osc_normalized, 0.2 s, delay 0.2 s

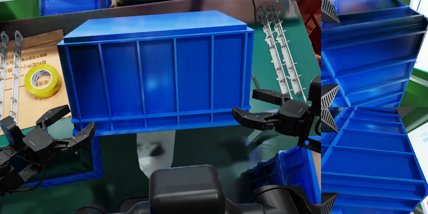R 313 -186 357, 56 70 -44, 55 -71 -43, 108. L 324 233 338, 66 -68 -32, -61 -73 32, 108. Camera 37 37 1091, 35 -2 -94, -9 -100 -2

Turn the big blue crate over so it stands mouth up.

[0.002, -0.007, 0.078, 0.002, -0.090, 0.034, -1.00, -0.029, -0.003, 0.082, -0.001, 0.003, 0.039, -1.00]
